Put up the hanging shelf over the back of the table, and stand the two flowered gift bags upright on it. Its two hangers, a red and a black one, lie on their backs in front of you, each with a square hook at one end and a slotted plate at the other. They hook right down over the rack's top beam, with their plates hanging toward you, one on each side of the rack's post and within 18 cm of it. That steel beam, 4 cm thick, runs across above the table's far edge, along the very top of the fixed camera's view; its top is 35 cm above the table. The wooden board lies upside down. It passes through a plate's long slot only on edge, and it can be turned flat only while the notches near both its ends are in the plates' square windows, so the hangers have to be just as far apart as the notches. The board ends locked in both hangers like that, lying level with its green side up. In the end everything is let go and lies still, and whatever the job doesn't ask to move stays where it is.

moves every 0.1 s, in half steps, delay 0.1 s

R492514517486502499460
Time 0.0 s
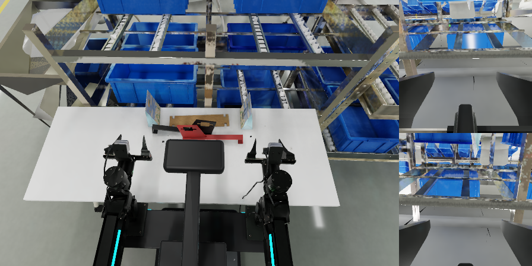C562 R556685338507504600400503507084 L432683344506503600400497506084

R485528533470504500460
R483536542467508497463
R486538545470512497481
R494524528483510499493
R496528525490508500500
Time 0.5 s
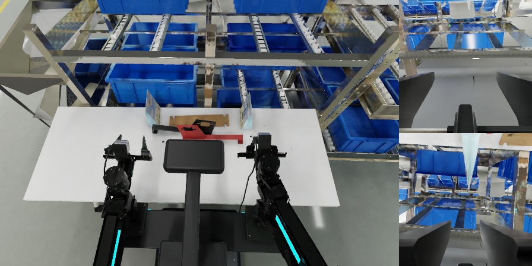C562 R551695345509530595400507507033 L432683344506503600400497506084

R491546528488508499500
R486558532484506498500
R488556529490506497500
R489554527494506498500
R489556524496506499500
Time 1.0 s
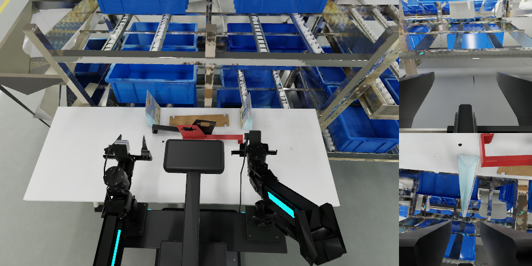C562 R548710351513544589401511508033 L432683344506503600400497506084

R490558523496506499500
R491560521497506498500
R493554520498506499500
R498532513
R498526509503504500500
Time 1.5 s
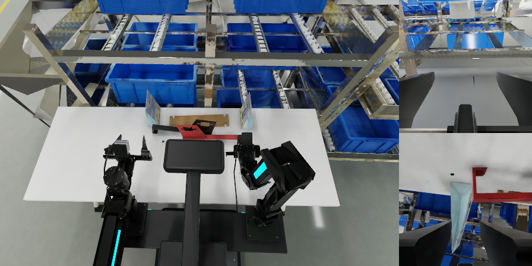C562 R546726355516551585401514510033 L432683344506503600400497506084

R500530507
R498530506498504499500
R499522504
R502520501
R504518498498504499500
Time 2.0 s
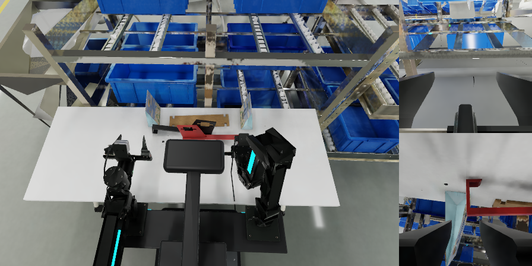C562 R544732357516551584402514510033 L432683344506503600400497506084

R503516500
R503518500
R504518498497502498500
R504516498
R505510496
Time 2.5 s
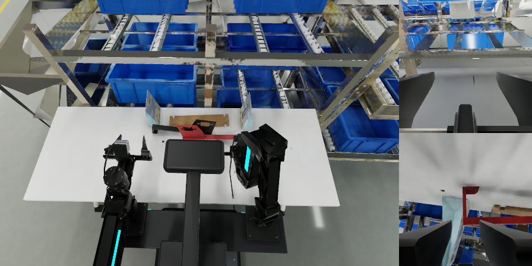C562 R543735359517551584402515511033 L432683344506503600400497506084

R506506495
R504504495
R504504495
R506504495
R506504495
R504502495
hold
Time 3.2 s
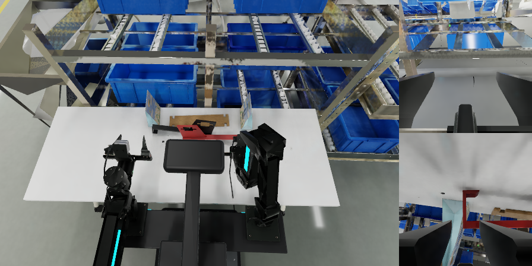C562 R544736358517552584402515511033 L432683344506503600400497506084

hold
hold
hold
R503512515
R507520528
R505518529
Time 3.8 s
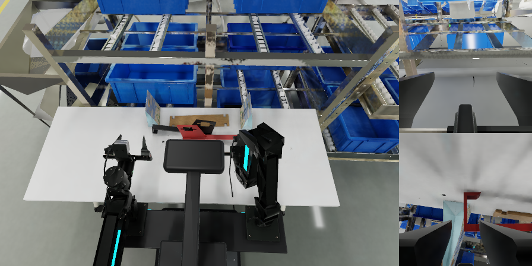C562 R544738360519552583402516512033 L432683344506503600400497506084

R502514524
R501514521
R499512517
R499510514
R500510513
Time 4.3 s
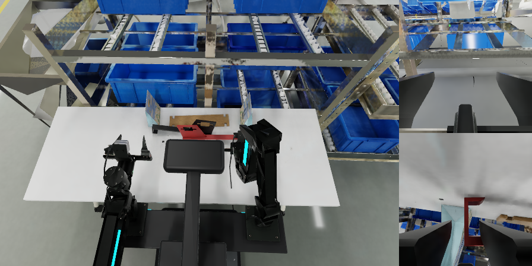C562 R546741365519552584402516512033 L432683344506503600400497506084

R501508508
R500508507
R499510512
R498508509
R498502503500498500468
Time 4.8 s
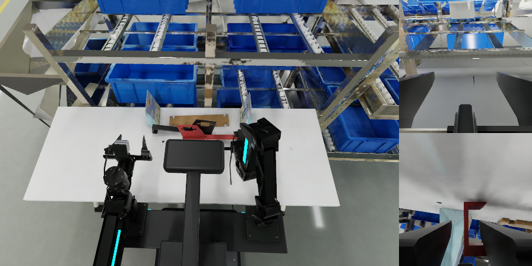C562 R546743368519552584402516512033 L432683344506503600400497506084

R497502500500498500468
R497502500500498500483
hold
hold
hold
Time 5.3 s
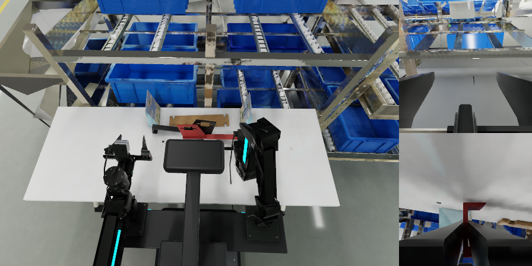C562 R546743368519551584402516512005 L432683344506503600400497506084

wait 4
R499500494
R500500487
R501500483
R499500484
R499500492
R499500494
hold
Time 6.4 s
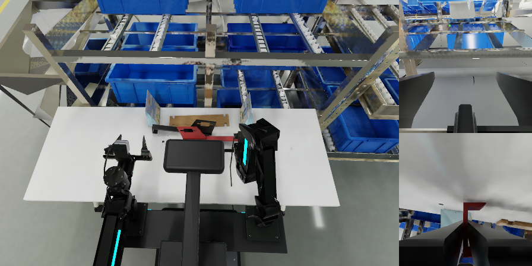C562 R546743366518551584402516511005 L432683344506503600400497506084

hold
hold
R501500498500502500528
R501500498500502500528
R503500500500502500519
hold
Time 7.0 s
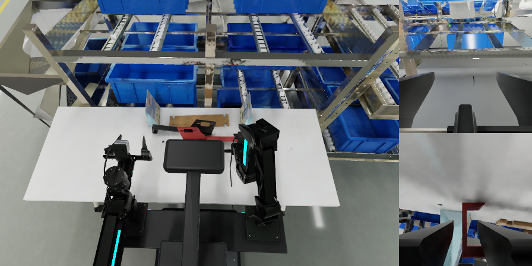C562 R546743365518552584402515512030 L432683344506503600400497506084

hold
hold
hold
R496488482
R491476463
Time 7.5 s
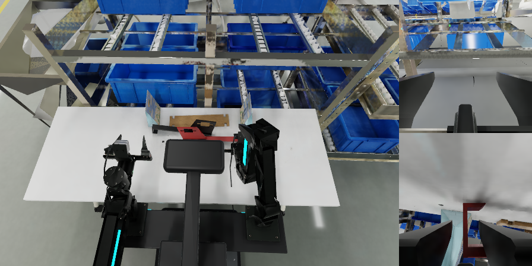C562 R546743364519552583402516512031 L432683344506503600400497506084

R490468454
R491468456
R495480474
R499492494
hold
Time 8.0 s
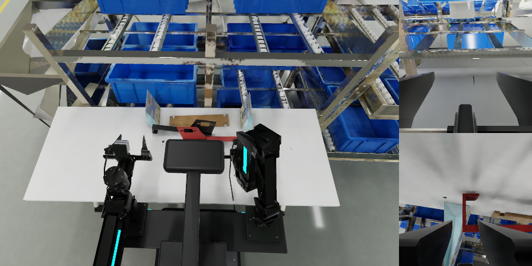C562 R544738356518552584402516511031 L432683344506503600400497506084

hold
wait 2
R488492499494510511505
R476486499490520523505
R470492497484524528500
R473500492478526529500
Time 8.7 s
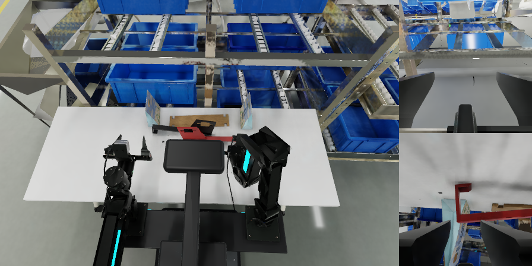C562 R540734357519555581402507519036 L432683344506503600400497506084

R475500493478528529500
R474496495481528528500
R474494498481528528500
R473492502481526528500
R470492503483526529500
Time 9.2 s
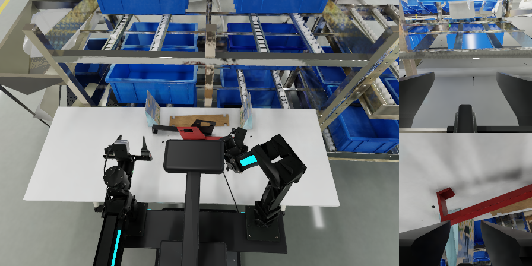C562 R534732358521570568409488540036 L432683344506503600400497506084

R469494501483526529500
R468492503483526529500
R466490505481526531500
R465490503480526530500
R466494502481526528500
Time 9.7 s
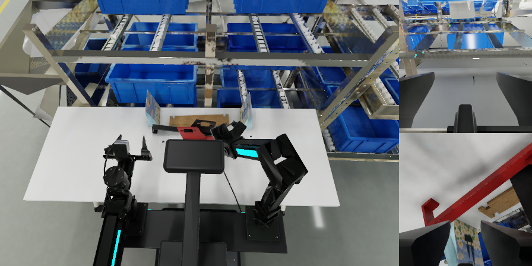C562 R526728361515581556424473560036 L432683344506503600400497506084

R467494500481526528500
R466492502481526528500
R462490504481526528500
R460490503481526528500
R462490501481526528500
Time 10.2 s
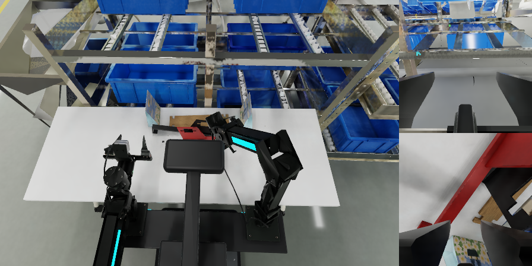C562 R517724364505590543446466577036 L432683344506503600400497506084

R462490501481526528500
R460490500481528528500
R459488501482528527500
R459488501482528527500
R459488501481528528500
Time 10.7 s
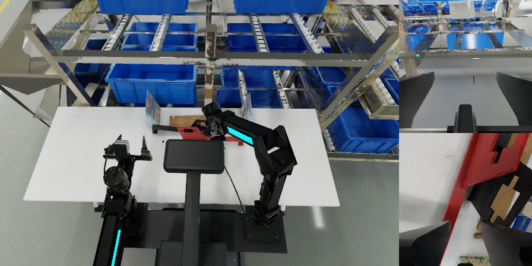C562 R508721366493594533473466590036 L432683344506503600400497506084

R462490501482526527500
R466492499484522521500
R471494498487516518500
R482498497490510510500
R485500496491508508500
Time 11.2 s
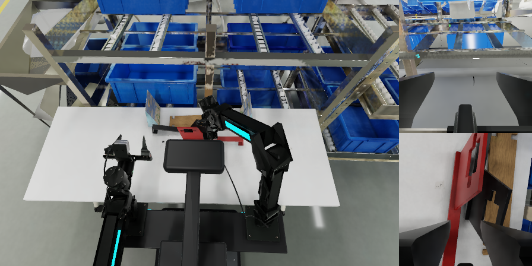C562 R500718368481594527496472596036 L432683344506503600400497506084

R484500498491508508500
R482498497493508510500
R482498497493508510500
R481498498493508510500
R480496500493506510500
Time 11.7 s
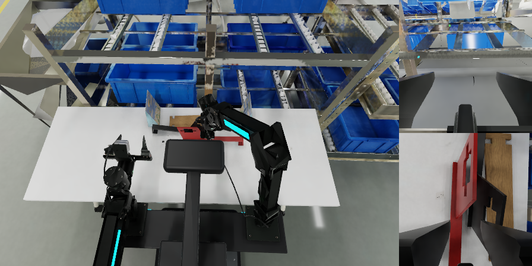C562 R497717368476594525505475597036 L432683344506503600400497506084

R487500498494504505500
R494502495
R498504493
R496504495
R496504495
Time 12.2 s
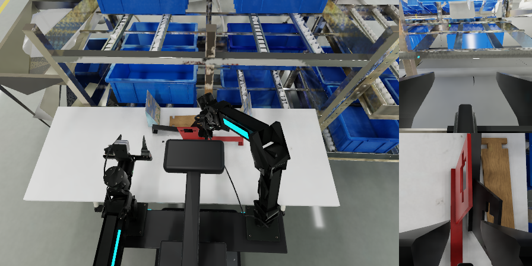C562 R496716369474593525509477597036 L432683344506503600400497506084

R496504495
R498502496
hold
hold
hold
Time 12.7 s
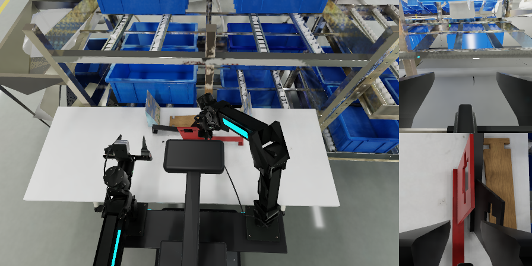C562 R495716368474594523508478597036 L432683344506503600400497506084

R495520504
R488536509
R490528507
R491522508
R492522511
R493526510
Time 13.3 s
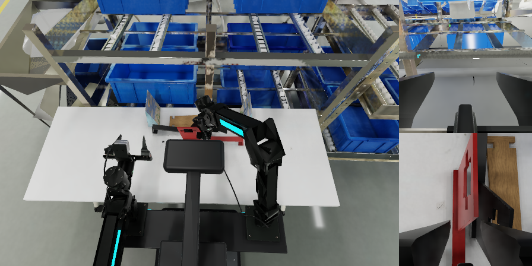C562 R494722369474594522508479597036 L432683344506503600400497506084

R494518508
R495514506
R495514504
R494514505
R495516506
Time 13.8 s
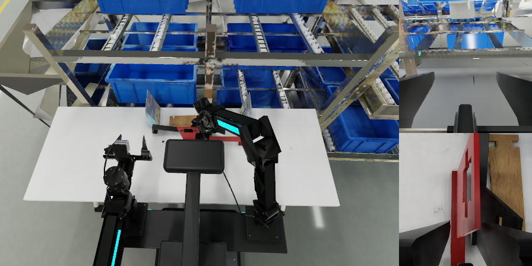C562 R492727370474594522508479597036 L432683344506503600400497506084

R498514506
R498508506
R499504504503500500464
R500502503503500500464
R500502503501500498479
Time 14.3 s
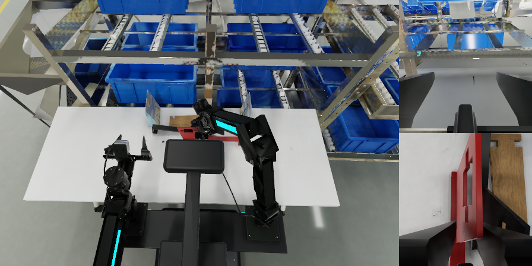C562 R491729370473594522508479598013 L432683344506503600400497506084

R504502505
R505500504
R505500504
R505500504
R505502504
R505500504
R503500502
R503502502
R503502502
R503500502
hold
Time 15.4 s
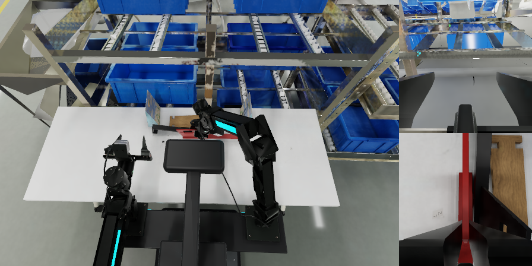C562 R491729371474594522507479597005 L432683344506503600400497506084

hold
hold
R504478498 L508504509487494490460
R505454494498500499496 L519506517475488481460
R521448489488494486496 L519502522473482477465
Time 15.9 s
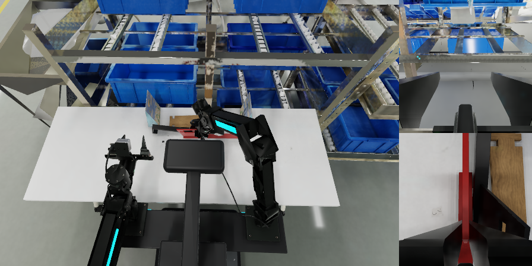C562 R492728371477595523507478597005 L434685345506510599400500506060

R527450488480490480496 L514502521474480475484
R538464486475486473496 L516508522473480472494
R546476482469484471496 L520512523472480471500
R546474482468480473496 L521518521471480473500
R544472485469478471496 L521520521471480473500
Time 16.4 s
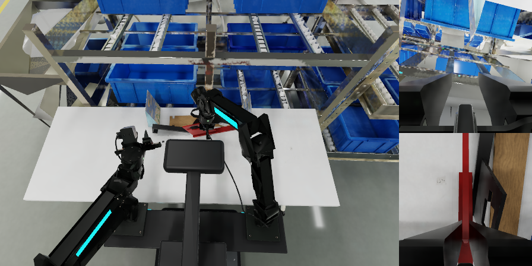C562 R501718372496599509497491600005 L440687350497533594402519490035

R544472491471476473496 L523522523471480473500
R545474494472474474496 L524524521472480471500
R542476497477470475496 L525524519471480473500
R543480500481466475496 L528524519471480473500
R536486499489462482496 L531526519469482471500
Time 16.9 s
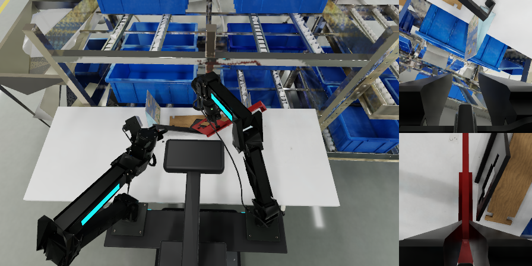C562 R512713375520598496477509597005 L446692356493556582412535469035

R526492499495460486496 L531528519469482471500
R514496501504460491496 L531528519468482473500
R506492505512460494496 L529526517469480474500
R500492507518460496496 L531528516469480474500
R498496506521460499496 L531528516469482474500
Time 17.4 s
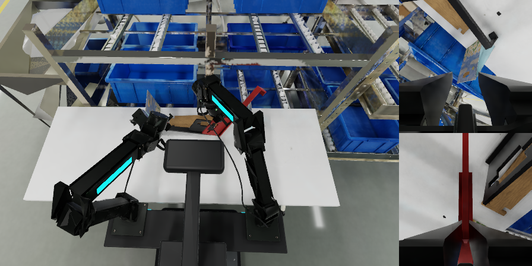C562 R518713376533594506450512586005 L454697361496575566426542447035

R499496504524462498496 L531530516468482473500
R499494504527464498496 L532530517467482475500
R500494503528464496496 L533530515467482475500
R503494502528464496496 L532530514468482476500
R506492502530464497496 L532528514468480476500
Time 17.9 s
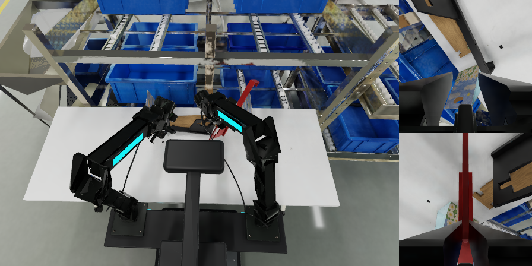C562 R521714374533589531428503569005 L462703367506589546445541428035

R507490500532466497496 L532528514467480475500
R509488502532464497496 L533528513467482475500
R509486504532464497496 L532530511467482475500
R507480510532464497496 L532530511467482475500
R508476513534464495496 L533530513467482475500
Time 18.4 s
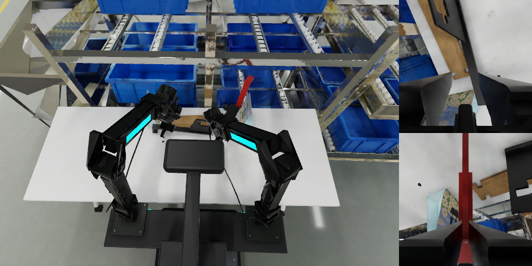C562 R527715370527578557412496547005 L471708372521594526465532412035

R508468516535464494496 L533530513467482475500
R504462518535464494496 L533530513465482476500
R493466520524474501496 L520520503475490486500
R485464519523474503496 L517518501480490487500
R486466515523474500496 L518520503478490486500
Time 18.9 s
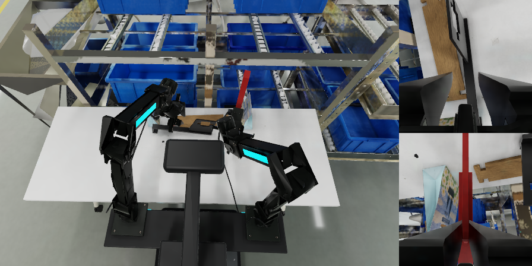C562 R532712371519564575404498527005 L478713377536593511480519404035

R488466513523474500496 L518524506477490485500
R482468517519480505496 L510518500483492492500
R481468515518482506496 L510514497485494493500
R480468513516482505496 L511514498485494493500
R483468512518482503496 L511516498483494492500
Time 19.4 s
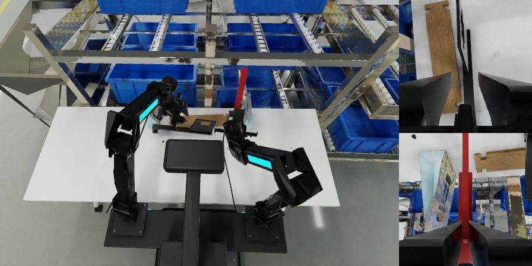C562 R534710371514555582401501516005 L482715379545589504488511401035

R483468512519480505496 L508516499483494492500
R483468512519480505496 L508516499484494491500
R480466513519480505496 L510516497485494493500
R478468513515484507496 L505514496490496497500
R476472512511488508496 L499510494493498500500
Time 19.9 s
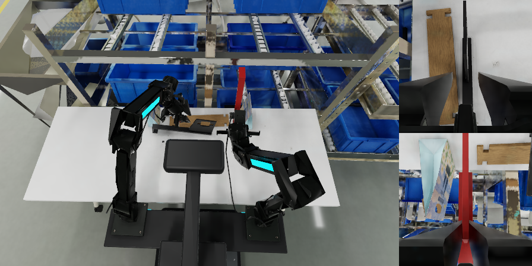C562 R535708371510549587401504509005 L484716381550586500492504400035

R477476510508490509496 L498510493493500500500
R477476510508490509496 L499510492493500500500
R477476510508490509496 L499510492494500501500
R477478510508490509496 L498510493493500502500
R484482508507492508496 L498510493
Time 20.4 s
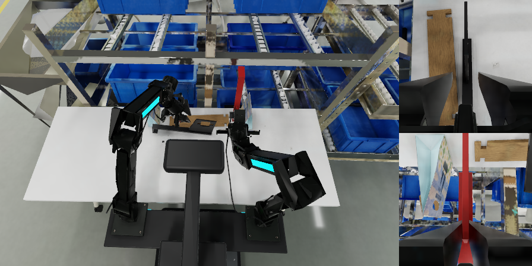C562 R534707372508548588400502507005 L485717381551586499493503400035

R489488504505496504496 L499506494
R493494502
hold
hold
hold
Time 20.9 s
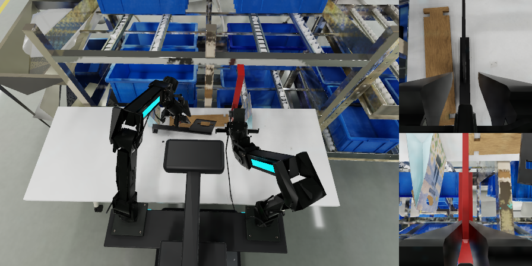C562 R532705373505546589400500505005 L484718380551586497493501400035

hold
L510518500
L520534500
L517528501
L515524504
L512524507
L513528502
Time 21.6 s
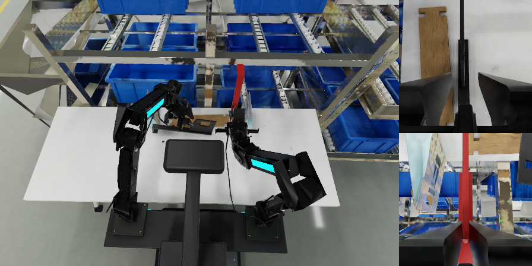C562 R532705373504546589400500505005 L488723380551586496492500400035

L509520502
L509514504
L506514505
L508516503
L508516503
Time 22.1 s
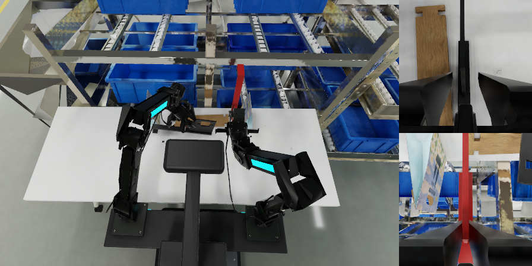C562 R532705373505546589400500505005 L490727380551586496493500400035

L508516503
L506512502
L502508501502498501466
L499504502503498500466
L499502502503498500481
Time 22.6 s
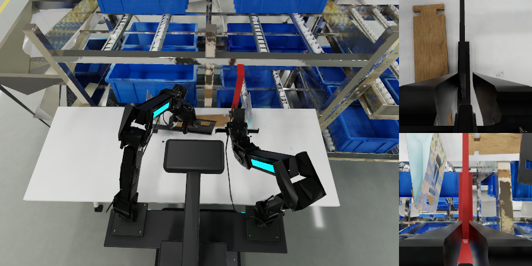C562 R532705373505546589400500505005 L492730380551586496493500400012

hold
hold
hold
hold
hold
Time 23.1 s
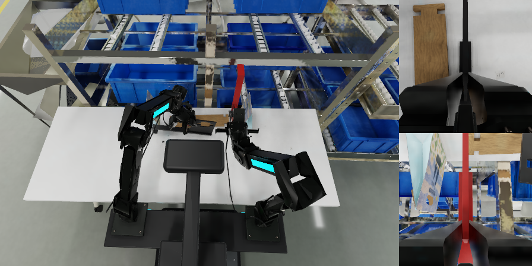C562 R532705373505546589400500505005 L492730380551586497493501400005

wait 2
L497476498
L496452492500500503496
L478442476503506515497
L461446465508510526496
L466468469507510523496
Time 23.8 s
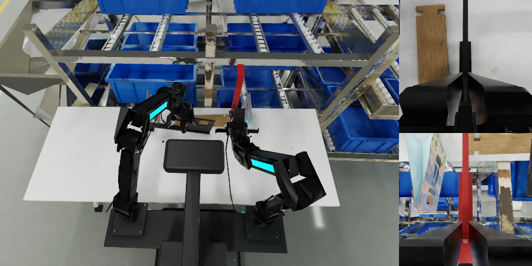C562 R532705373505546589400500505005 L489723377545589499493502400005

L465476473507514523496
L463472477511522528496
L461466483513528532496
L466466492514532531496
L470470500517534528496
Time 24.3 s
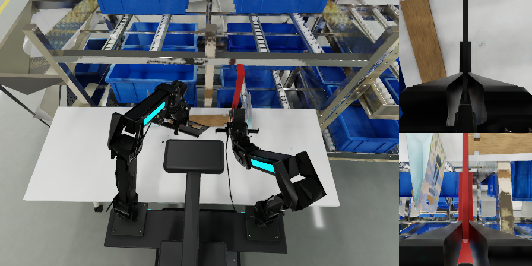C562 R532705373505546589400500505005 L480716372525597501478506403005

L473472502518536526496
L476474505519538525496
L480478507520538523496
L481480508521536521496
L480482510523536523496
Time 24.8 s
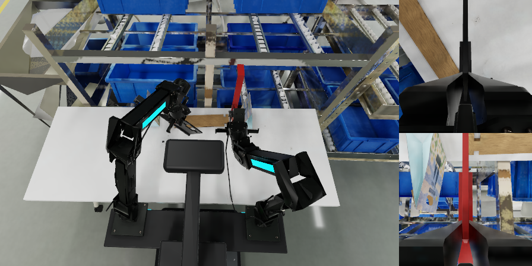C562 R532705373505546589400500505005 L475711372508599510451512414005

L483484512526536522496
L483484515527536521496
L485486516528536519496
L485486519530536520496
L487484520531536519496
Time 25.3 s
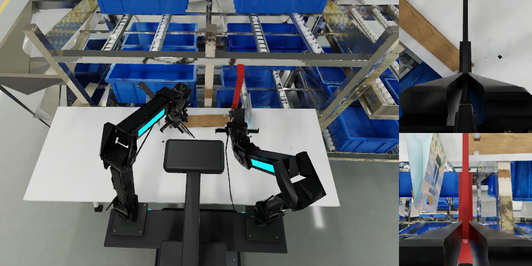C562 R532705373505546589400500505005 L471709372498597525428516433005

L489484522533534520496
L489482524533534520496
L489482527533534520497
R502498524 L491482531534534518497
R502498547 L492482534534534518496
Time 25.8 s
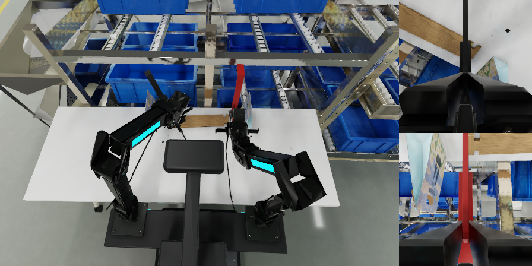C562 R532705373505545589400500505005 L468709374495589545411516457005

R502498554 L495482536532532517496
R499500544 L497480538531528516497
R498500536 L496480535528522513497
R498502519 L498480536525522514497
R496504505 L498478539525524514497
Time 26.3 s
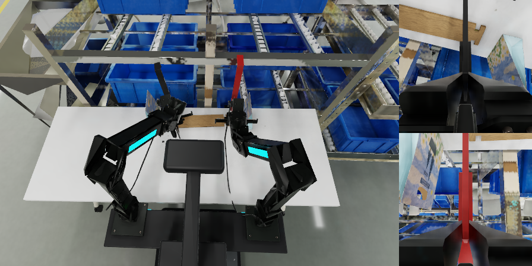C562 R533704384505545589400500506005 L466709378497580560402511481005

R496506499 L498478536524522511497
R497506498 L500480533523518510497
R497506498 L503480532521518509497
R497504498 L504480531520518507496
R498504499 L504482531520518507497
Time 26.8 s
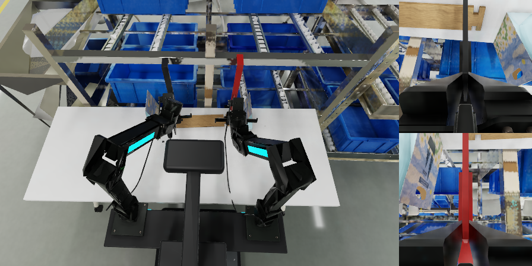C562 R532704384505545589400500506005 L465709383500572569400503497005

L505482526516514505497
L508484519512508501496
L508486513508504499497
L506486512507502498496
L506486512507502498496
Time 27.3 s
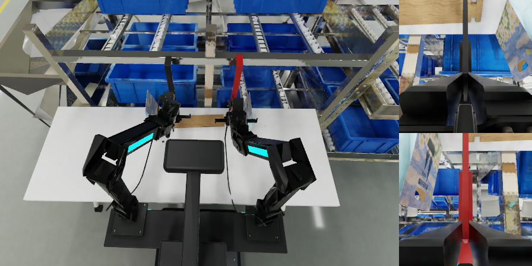C562 R532704384504546589400500505005 L464708385502569572400499503005

L506486512507502498497
L506488509507502498496
L505492506
L502496504
hold
